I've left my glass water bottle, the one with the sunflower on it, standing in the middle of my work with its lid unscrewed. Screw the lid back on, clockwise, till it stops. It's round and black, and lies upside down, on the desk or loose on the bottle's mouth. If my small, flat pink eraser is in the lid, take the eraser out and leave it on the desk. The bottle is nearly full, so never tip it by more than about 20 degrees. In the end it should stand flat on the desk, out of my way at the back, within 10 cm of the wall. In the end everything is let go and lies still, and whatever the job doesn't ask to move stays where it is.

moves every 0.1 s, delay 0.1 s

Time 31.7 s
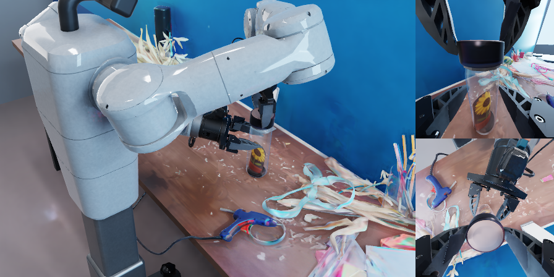C535 R535663505500600499490501600067e538577429 L536679505597521484484501401059e404645550

R500503500500526500490
R500504500500526500490
R501505500500526500490e499500503
R500505500500526500490
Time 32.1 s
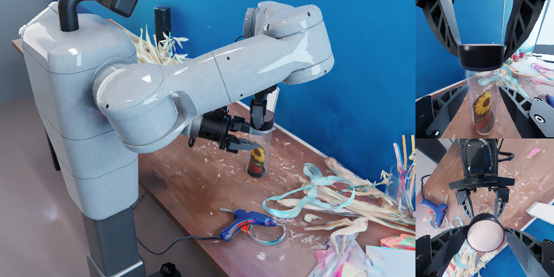C535 R535664505500600499530501596067e538577430 L536679504597521484484500401059e404645550

R501504500500526500490
R500504500500519500490
R500503500500513500490
R500504500500512500490
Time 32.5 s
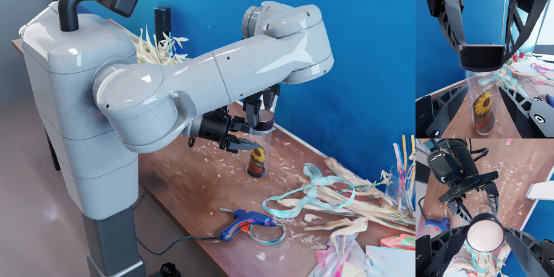C535 R535664505500600499558501581067e538578431 L536679504597521484484500401059e404645550

R500503500500512500490
R500504500500511500490
R500504499500511501490
R500504499500511501490
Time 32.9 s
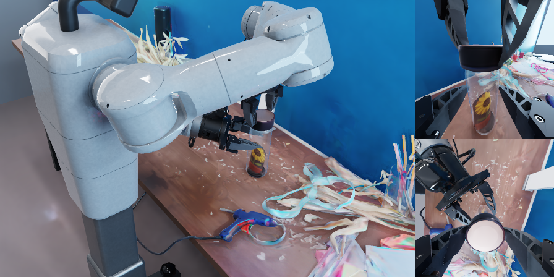C535 R535664505500600499572500570067e538579431 L536679504597521484484500401059e404645550

R500505500500511500490
R500504500500512500490
R500504499500511500490e499499501
R500504499500511501490e495486504
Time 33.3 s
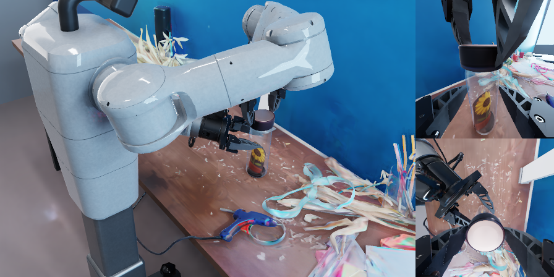C535 R535664505500600500583500556067e538580431 L536679505597521484484500401059e404645550

R500503498499511500490
R501502498499510499490
R500502498499510499490
R500502498499511499490e487478510
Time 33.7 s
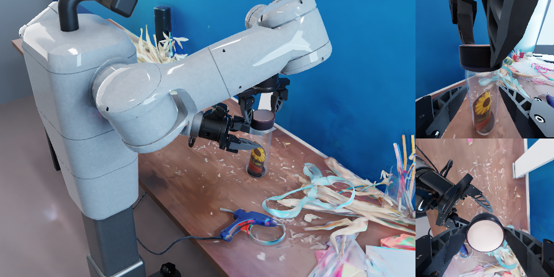C535 R535664505499600500591501541067e535573432 L536679505597521485484500401059e404645550

R500501498499511500490
R500502498499510500490
R500502498499511500490e490487508
R500502498499511500490e489487509
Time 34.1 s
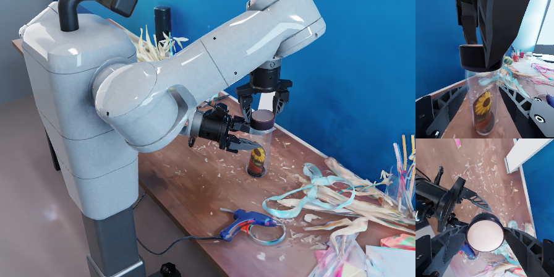C535 R535664505500600500597500526067e532566435 L536679505597521485484500401059e404645550

R500500500500500500490
R500500500500500500490
hold
hold
